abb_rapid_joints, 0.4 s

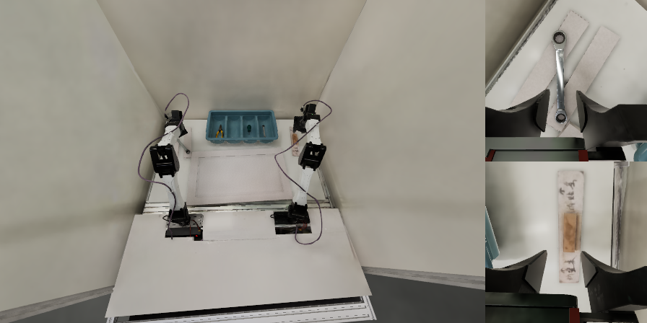R joints -14 142 139 -52 -4 -5, 571 -434 119, 56 -7 -82, -13 -99 0, 56. L joints 5 127 110 -34 -24 -26, 550 405 119, 53 45 -71, 63 -77 -2, 45. Camera -181 -1 968, 51 -3 -86, -3 -100 1
T_ROB_R: MoveAbsJ [-13.7,141.7,138.5,-52.3,-3.6,-5.2], vmax, fine, tool0;
T_ROB_R: g_MoveTo 56.0;
T_ROB_L: MoveAbsJ [4.6,127.4,109.6,-33.7,-24.2,-26.2], vmax, fine, tool0;
T_ROB_L: g_MoveTo 44.9;

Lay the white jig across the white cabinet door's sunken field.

T_ROB_R: MoveAbsJ [-14.5,150.9,141.0,-45.9,-3.8,-5.5], vmax, fine, tool0;
T_ROB_R: g_MoveTo 55.8;
T_ROB_L: MoveAbsJ [5.1,128.7,89.7,-2.8,-28.4,-22.0], vmax, fine, tool0;
T_ROB_L: g_MoveTo 44.1;
